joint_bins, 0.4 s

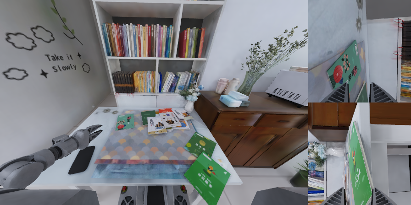R joints -153 4 -2 -102 95 4 61, -52 -263 24, 97 -16 -17, -16 3 -99, 38. L joints 102 5 -45 -127 -129 41 41, 316 385 150, 91 -17 -37, 37 -7 93, 30. Base. Camera -120 24 610, 87 -2 -49, -1 -100 2

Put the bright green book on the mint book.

149 127 129 143 127 128 132 80 128 128 128 128 128 128 128 63 128 128 128
